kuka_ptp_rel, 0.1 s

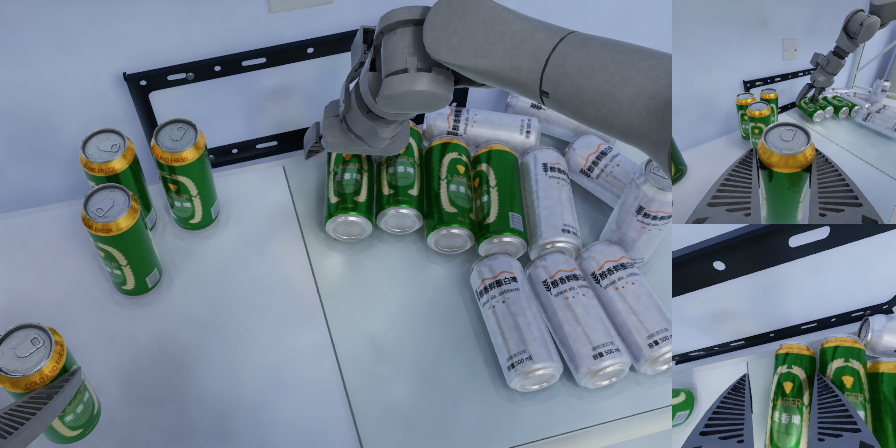R joints -1 -7 -104 -54 139 -32 -39, 673 92 70, 41 23 -89, 18 -97 -17, 83. L joints 155 0 -52 -146 -32 14 -48, 283 345 187, 86 -32 -40, -34 -94 2, 70. Camera 24 36 826, 57 6 -82, 10 -100 0

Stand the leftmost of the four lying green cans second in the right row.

R: PTP_REL {A1 -0.38, A2 0.53, A3 -0.21, A4 0.79, A5 -0.25, A6 0.06, A7 0.44}
R: GRIP(83.6)
L: GRIP(29.6)
